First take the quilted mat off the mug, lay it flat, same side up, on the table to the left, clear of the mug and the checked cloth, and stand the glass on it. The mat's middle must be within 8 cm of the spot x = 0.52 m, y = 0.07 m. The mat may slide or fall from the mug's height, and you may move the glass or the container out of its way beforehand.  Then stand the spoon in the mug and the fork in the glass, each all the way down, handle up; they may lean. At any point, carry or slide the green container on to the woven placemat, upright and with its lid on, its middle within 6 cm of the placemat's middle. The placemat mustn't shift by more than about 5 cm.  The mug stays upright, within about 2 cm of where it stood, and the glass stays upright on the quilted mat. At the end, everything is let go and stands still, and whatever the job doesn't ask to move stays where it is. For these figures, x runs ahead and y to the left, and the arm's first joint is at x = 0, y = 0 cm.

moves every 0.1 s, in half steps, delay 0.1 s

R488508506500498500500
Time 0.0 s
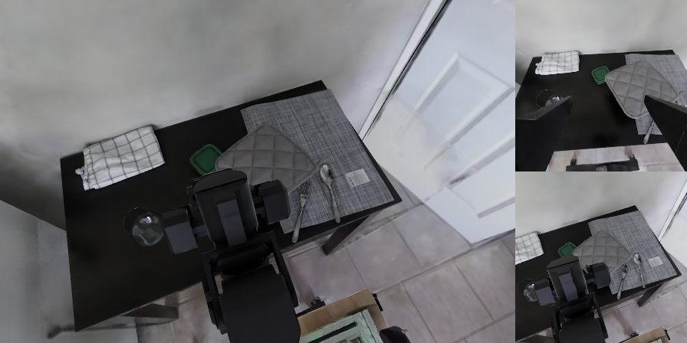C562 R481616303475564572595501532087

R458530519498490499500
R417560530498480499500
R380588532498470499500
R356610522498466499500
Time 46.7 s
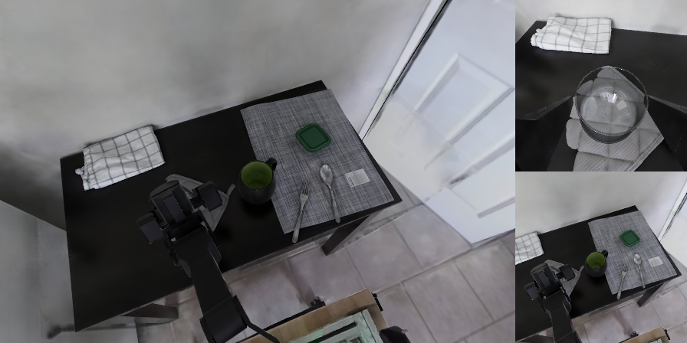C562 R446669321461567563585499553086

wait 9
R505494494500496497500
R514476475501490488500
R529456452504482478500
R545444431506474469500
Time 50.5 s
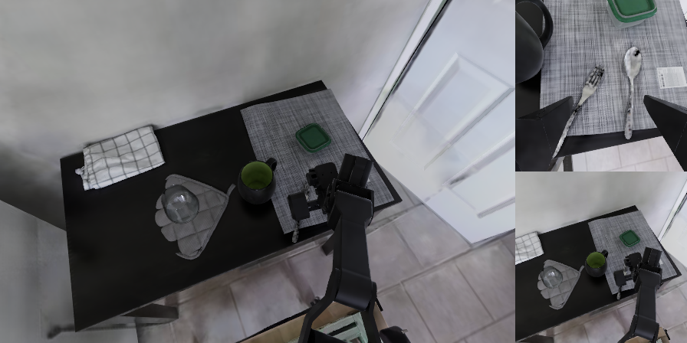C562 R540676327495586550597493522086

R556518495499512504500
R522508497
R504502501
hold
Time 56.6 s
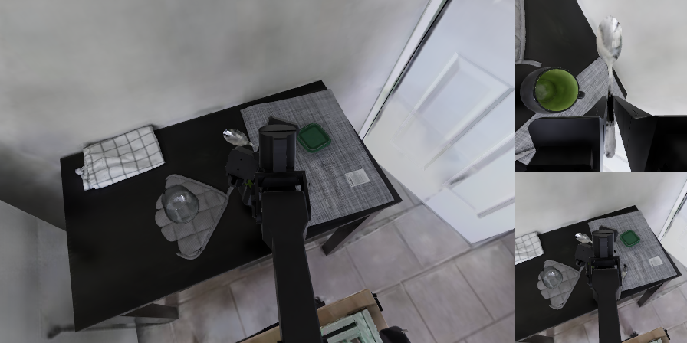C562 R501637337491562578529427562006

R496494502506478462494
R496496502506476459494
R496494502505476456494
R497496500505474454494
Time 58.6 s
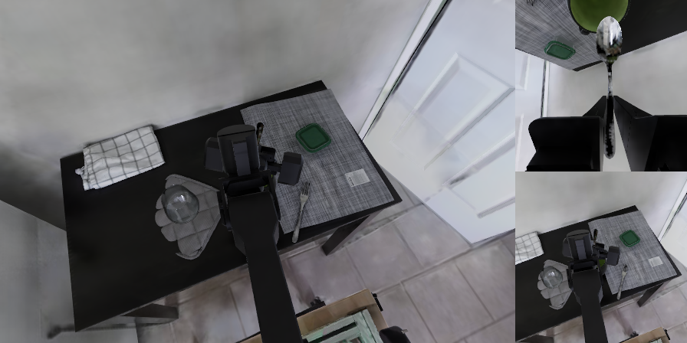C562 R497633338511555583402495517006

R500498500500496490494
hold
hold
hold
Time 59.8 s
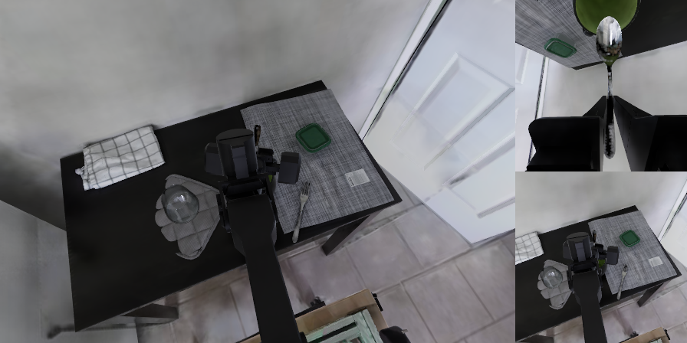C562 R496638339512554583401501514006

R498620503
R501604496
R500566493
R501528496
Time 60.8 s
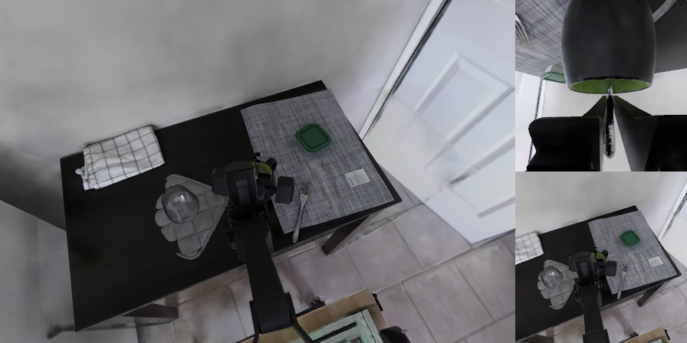C562 R496662338512555583401501514007

R500500500500500500521
hold
hold
hold
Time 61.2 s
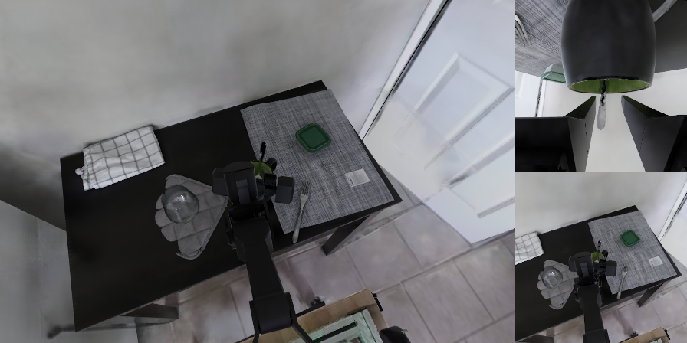C562 R496662339512555583401501514031

hold
R499492494
R498486489
R498482483
R499480482
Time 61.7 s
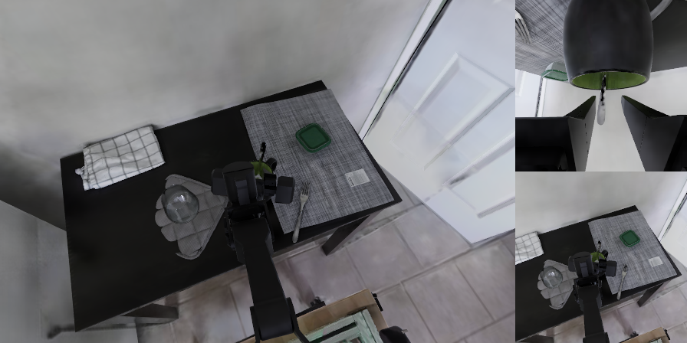C562 R496660337512554583401501514031

R499480482
R499480484
R499484484
R498486486
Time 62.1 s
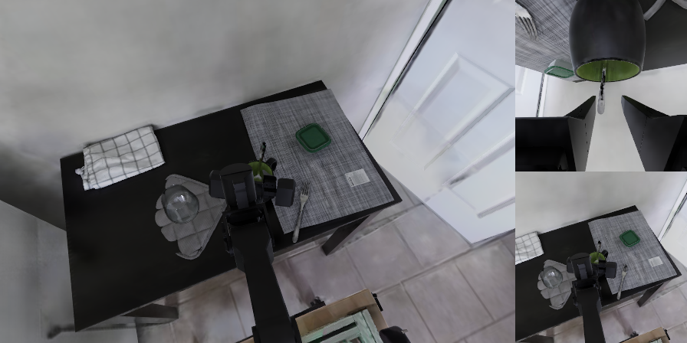C562 R496656334512554583401501514031

R500492493
hold
hold
hold
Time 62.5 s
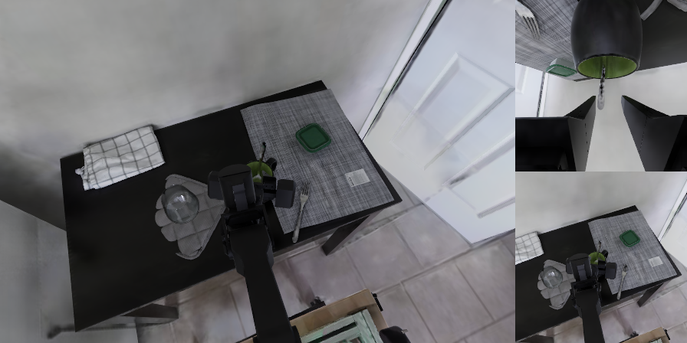C562 R496654333512554583401501514031

hold
R500500500499502504500
R501500498501504508500
R501502498500506513500
R503502500501510516500
R503498500500512520500
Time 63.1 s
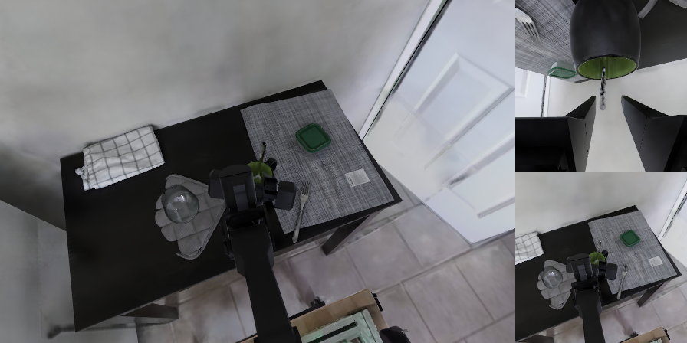C562 R496654333512555583402495517031

R504500498500514523500
R507500498502516527500
R507500498503518530500
R507502498502520531500
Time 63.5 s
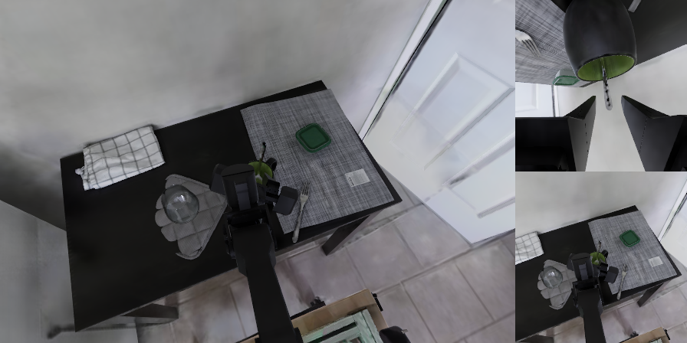C562 R497654332512556582406480528031

R507500498502522534500
R507500498502522537500
R508500496503524540500
R507500498501526541500
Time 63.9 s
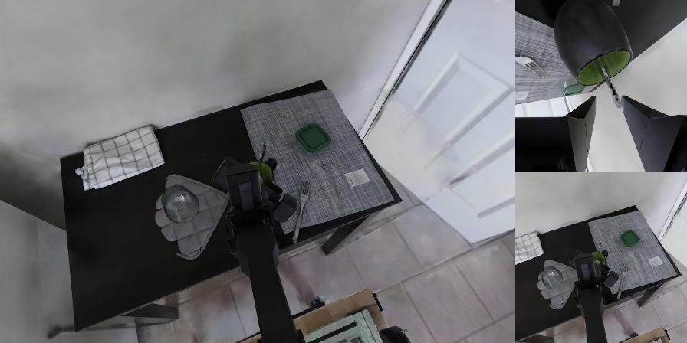C562 R498655332512557581419458541031

R508502496502526544500
R508502496502528544500
R508504496502530544500
R508500496503530545500
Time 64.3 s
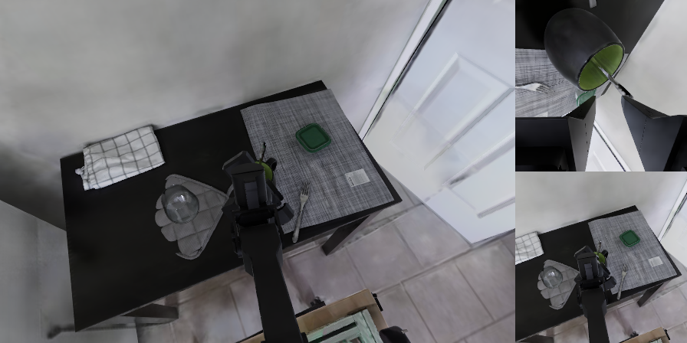C562 R500655331511559580444437554031

R510500497502530547500
R511500496502532547500
R509502494502532547500
R508502496502532547500
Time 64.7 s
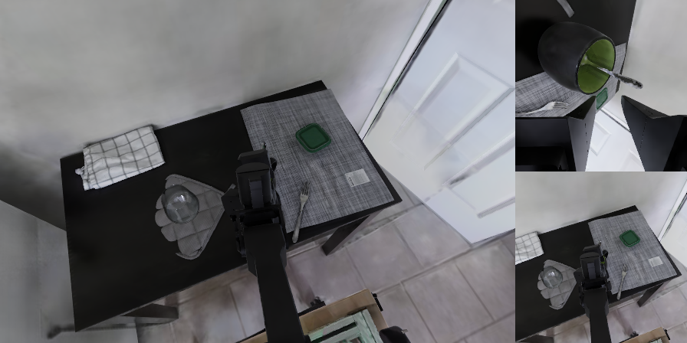C562 R502655331511560579475425561031

R509502494501532548500
R506500495502532547500
R506500495502534547500
R506502495502532547500
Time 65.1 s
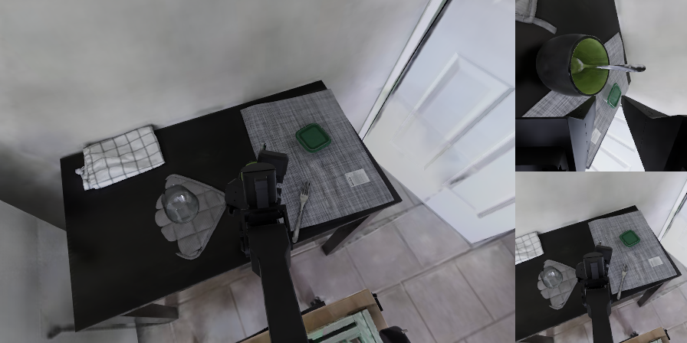C562 R503655330510562578519422560031

R508500496502532544500
R509500494502532544500
R506500495501530541500
R506502495503530540500
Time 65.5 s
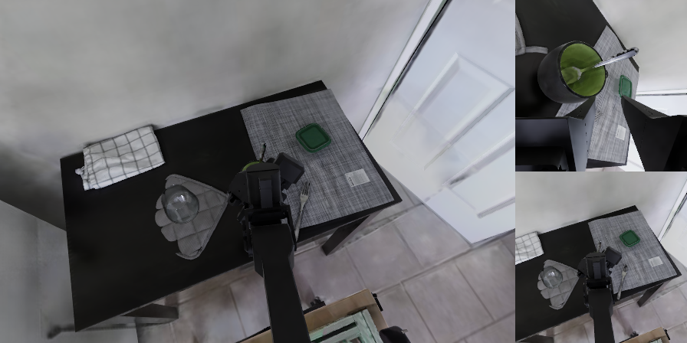C562 R505655329509563577554432549031

R505502496501528538500
R506502495500526537500
R506500495502526534500
R505500496502524531500
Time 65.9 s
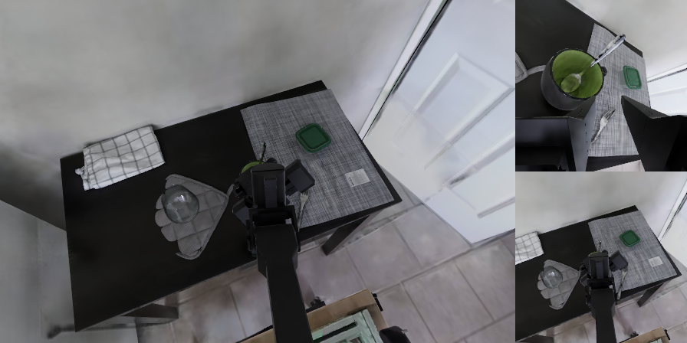C562 R507655328509565576578449535031

R504500498501522528500
R504500498500520527500
R504500495501518526500
R502500497502516521500
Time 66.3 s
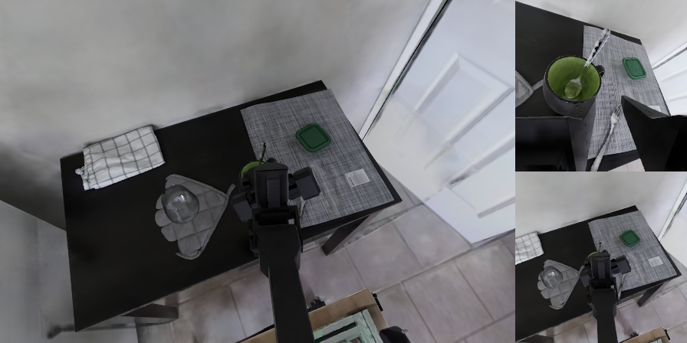C562 R508655328508565575591464521031

R502502497501512516500
R502500497500510513500
R501500498500508510500
R500500500500504507500
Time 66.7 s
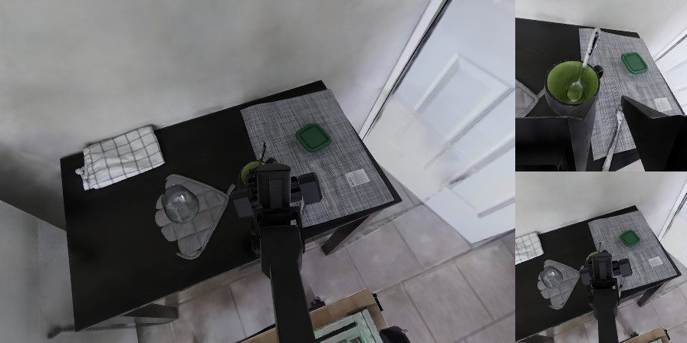C562 R508655327508565575595473513031

hold
hold
hold
hold
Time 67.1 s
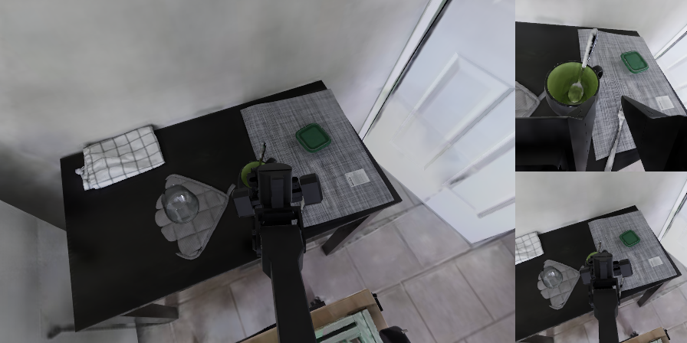C562 R509655327508566575596476511031

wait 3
R510516493495506504500
R537558478479524514500
R564600455464542528500
R577620435458554533500
R567608431460552530500
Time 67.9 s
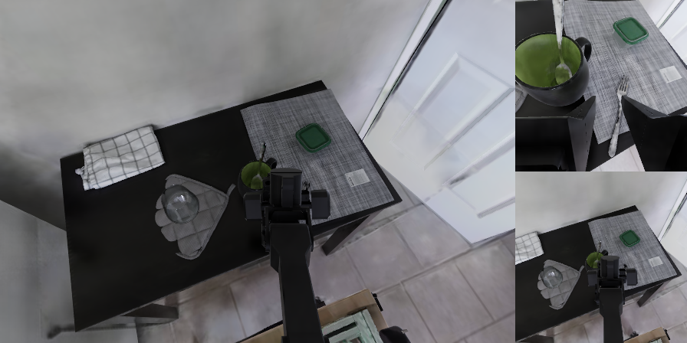C562 R517668321512578561599489494031

R541570449472538521500
R517528478488516509500
R504506495
hold
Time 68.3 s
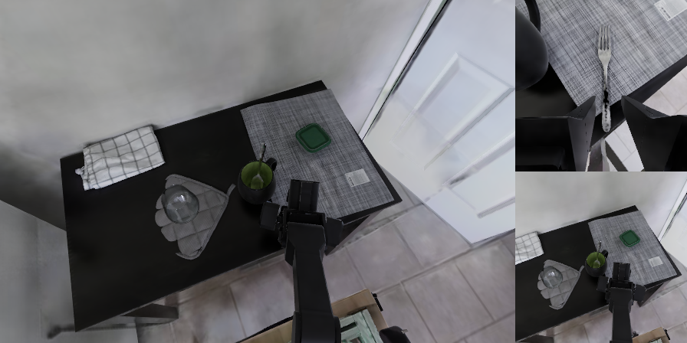C562 R525680313515588545596498474031

hold
hold
R499510502
R500518503
R502526504500500500494
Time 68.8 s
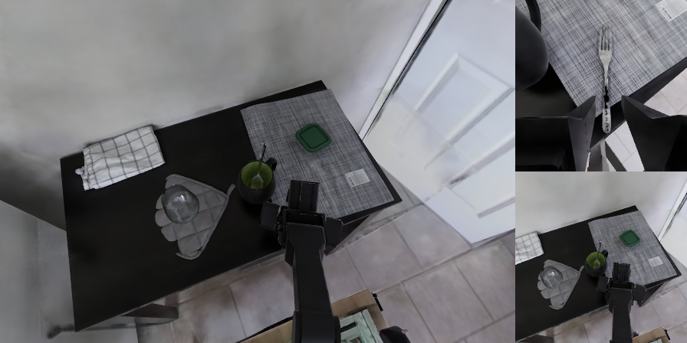C562 R525681313514588545597498474031

R502528504500500500494
R504524505
R502522507
R502520507
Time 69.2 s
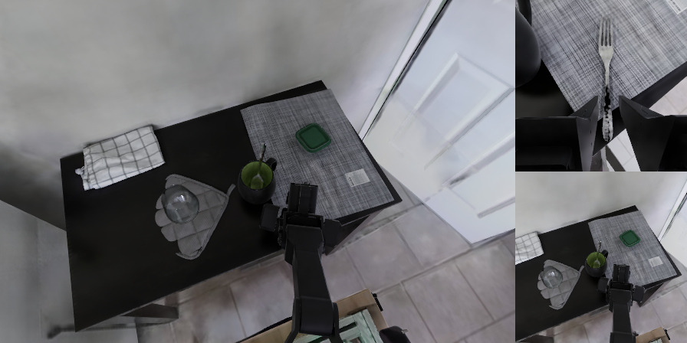C562 R525685314515588545597498474024

R502518507
R502516507
R502514507
R502506504500500500475
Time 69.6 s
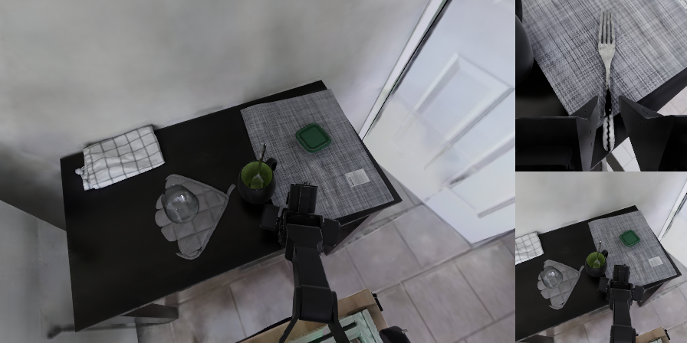C562 R525689315514588545597498474024

R500502503500500500475
R500498503500500500489
R500500500500500500494
R500500500500500500494
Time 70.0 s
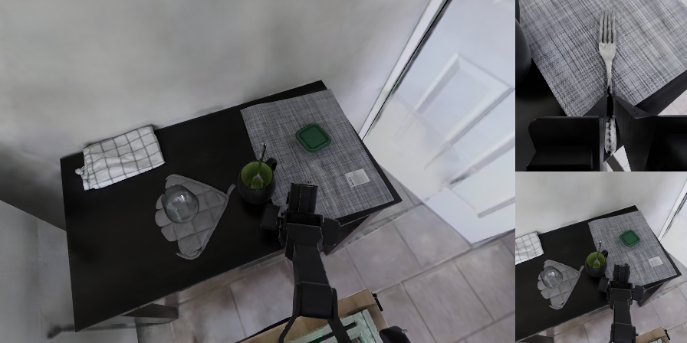C562 R526689315514588545597498474006

R500500500500500500494
R498488499
R500478497
R498472493
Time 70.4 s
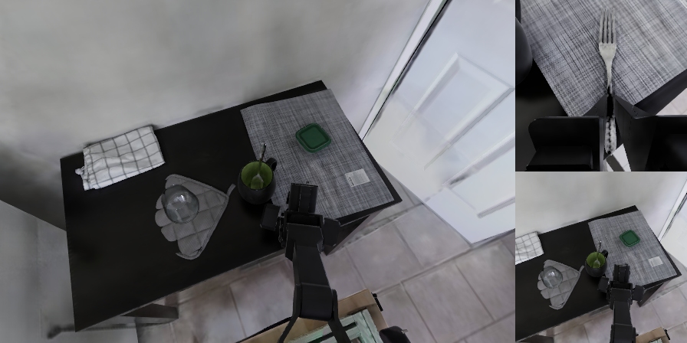C562 R526689315514588545597498474006

R497472490
R497474488
R496472489
R497476490
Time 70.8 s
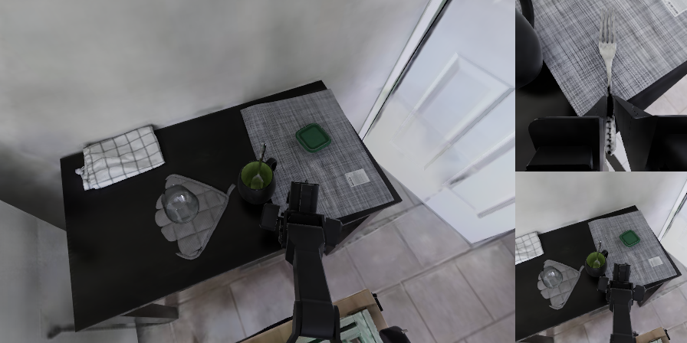C562 R525684313514588545597498474006

R496478492
R498488496
R501496498
hold
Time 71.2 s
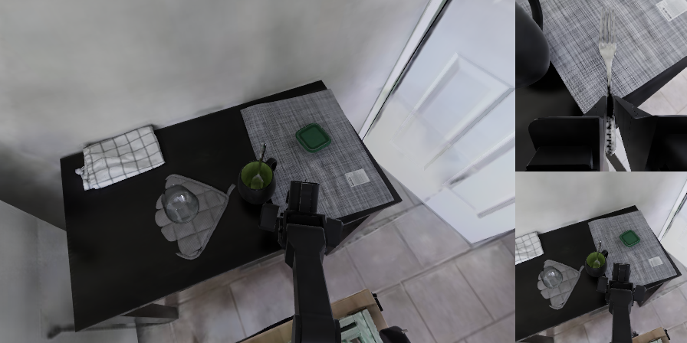C562 R524679312514588545597498475006

hold
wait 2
R496498499502502501494
R488490496504506505494
R479482492509510512494
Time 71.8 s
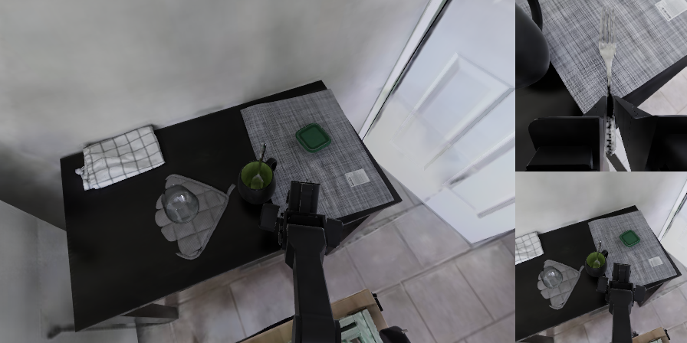C562 R524679312514588546596499474006

R471472488512514517494
R462466484516516522494
R454460481520520527494
R449458474520522533494
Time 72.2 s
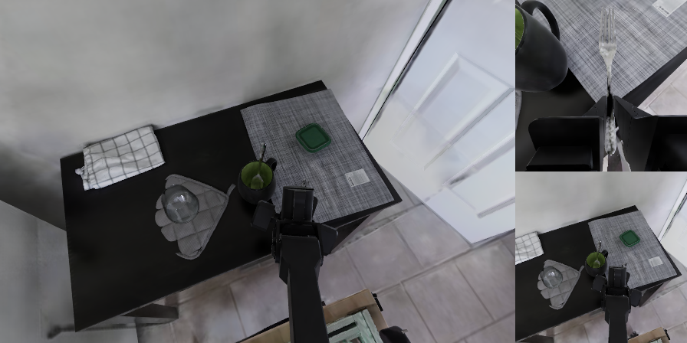C562 R518673309509584553592513464006

R446456472520522537494
R445458466520522540494
R443460462519522544494
R445462461516520545494
